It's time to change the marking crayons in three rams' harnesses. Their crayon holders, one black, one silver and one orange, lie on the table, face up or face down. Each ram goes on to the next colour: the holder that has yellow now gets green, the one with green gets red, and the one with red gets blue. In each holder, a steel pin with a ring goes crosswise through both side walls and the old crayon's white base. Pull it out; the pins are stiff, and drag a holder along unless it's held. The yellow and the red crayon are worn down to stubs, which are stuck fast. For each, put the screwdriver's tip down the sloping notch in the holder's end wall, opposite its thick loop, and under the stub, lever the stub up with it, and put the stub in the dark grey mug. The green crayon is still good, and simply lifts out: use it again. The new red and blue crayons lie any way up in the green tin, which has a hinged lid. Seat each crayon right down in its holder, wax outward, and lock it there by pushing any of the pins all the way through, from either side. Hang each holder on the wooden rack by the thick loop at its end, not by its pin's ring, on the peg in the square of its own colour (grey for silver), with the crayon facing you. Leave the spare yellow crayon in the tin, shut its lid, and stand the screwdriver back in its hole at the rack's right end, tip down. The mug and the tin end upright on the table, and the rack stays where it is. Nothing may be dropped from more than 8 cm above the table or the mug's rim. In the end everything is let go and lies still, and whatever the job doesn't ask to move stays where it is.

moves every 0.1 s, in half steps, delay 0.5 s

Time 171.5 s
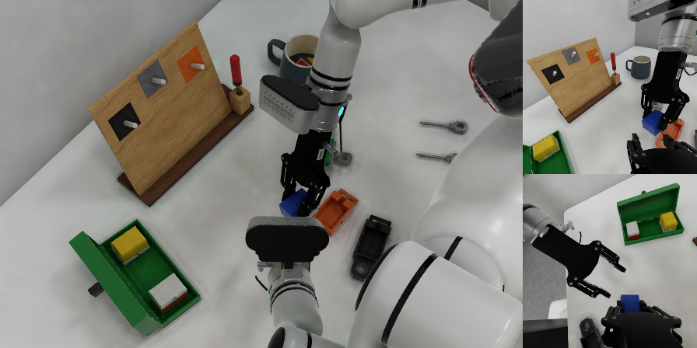C560 R515749383483588456437524574033e580669429 L508745372497569572600506497048e499671263

L519526506488532499500
L508520517492534503500
L508514519496530502500
L508510515496524500500
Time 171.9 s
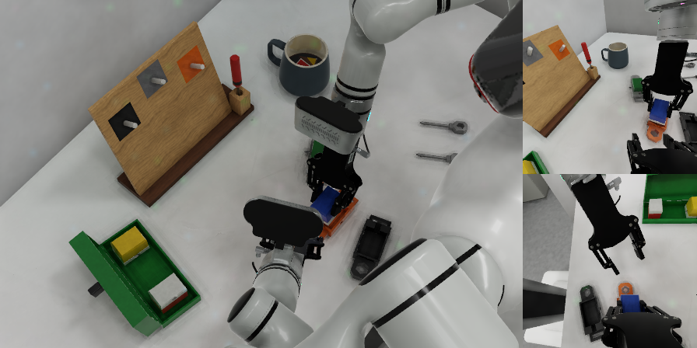C560 R525755386488592464424514563033e585670432 L510750374511576564597507475048e480664278

L507504513498514500500
L507502511500512500500
L510510503498512500500
L507508507498514500500
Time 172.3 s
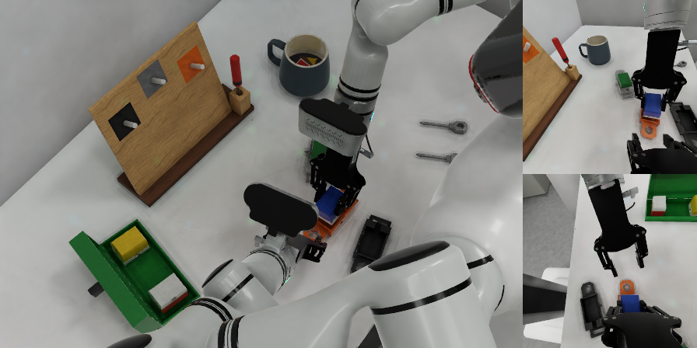C560 R525755386487592464423514563033e586670432 L514756374525580554589503455048e472656294

L509508507498514498500
L509506509498514500500
L509506507498512500500
L505502507500508500500
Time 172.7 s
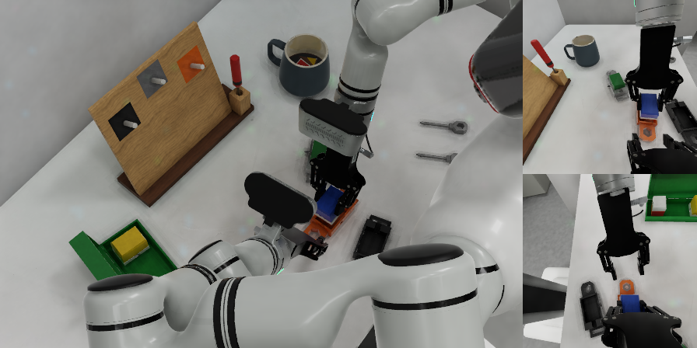C560 R525755386487592464423514563033e586670432 L516757375530581550584502446048e470652305

hold
hold
hold
hold
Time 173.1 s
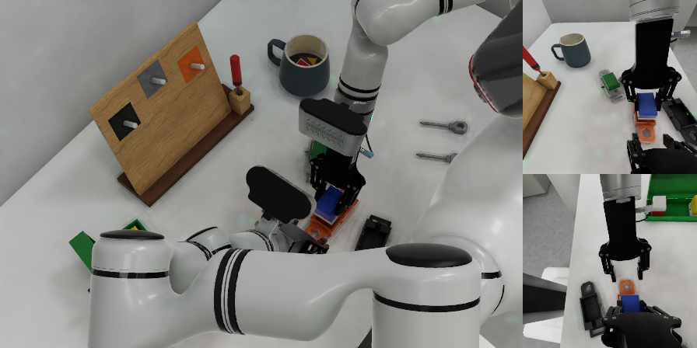C560 R525755386487592464423514563033e586670432 L517759376535582546580500439048e470649313

R500508500
R500514498
R497512494
R491506491
R494506495500500516490
R502508496500500532490
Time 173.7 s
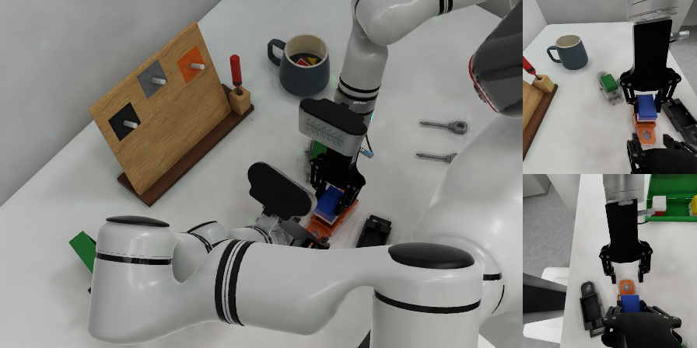C560 R525755387487593464423514562033e585671432 L517759376536582545578500438048e470649316

R512514501502500520490
R504512502501502508490
R496508500499500506490
R502510498499500506490
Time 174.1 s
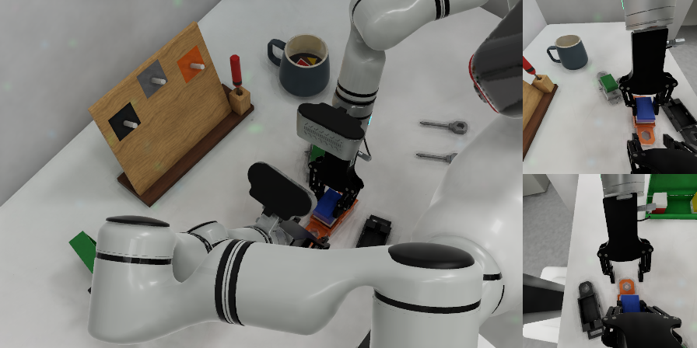C560 R523757386483592464422510562033e588672431 L517759376536582545578500438048e470649316

R500506498500502504514
R500500498500500500513
R500500498500500500509
hold
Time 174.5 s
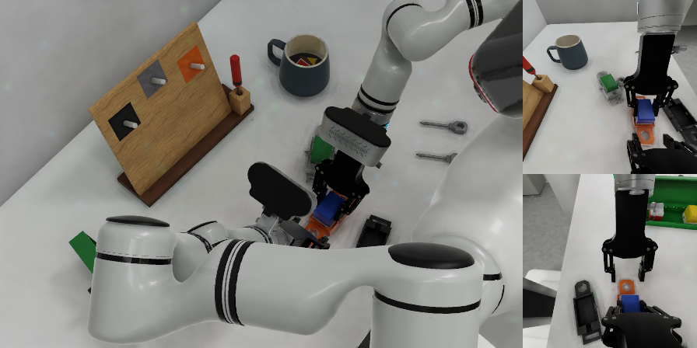C560 R525760386473590465422501562033e597675431 L517759376536582545578500438048e470649316

hold
hold
R498498500
hold
